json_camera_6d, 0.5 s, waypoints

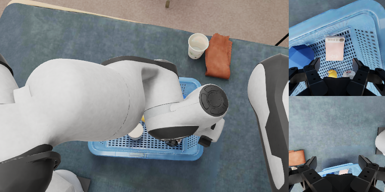R 317 25 727, -1 37 93, -24 90 -36, 85. L 92 99 918, -16 28 95, -43 85 -32, 67. Camera 989, 0 -34 -94
{"right": {"position": [0.317, 0.025, 0.727], "rotation": [0.971, 0.225, -0.081, -0.239, 0.901, -0.361], "gripper": 0.085}, "left": {"position": [0.092, 0.099, 0.918], "rotation": [0.890, 0.457, 0.013, -0.430, 0.846, -0.316], "gripper": 0.067}}

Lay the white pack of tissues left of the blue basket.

{"right": {"position": [0.317, 0.025, 0.727], "rotation": [0.971, 0.225, -0.081, -0.239, 0.901, -0.361], "gripper": 0.085}, "left": {"position": [0.097, 0.117, 0.974], "rotation": [0.886, 0.464, 0.010, -0.437, 0.842, -0.315], "gripper": 0.064}}
